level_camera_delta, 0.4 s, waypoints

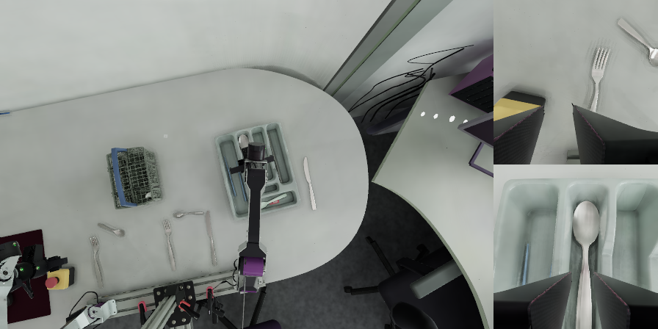R 12 1006 122, -11 93 34, 95 0 30, 23. L -695 966 -268, 2 100 -9, 96 0 27, 25. Camera 1094, 0 99 10, 100 0 0

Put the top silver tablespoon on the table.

R498553523499500500499 L500500500500500500501
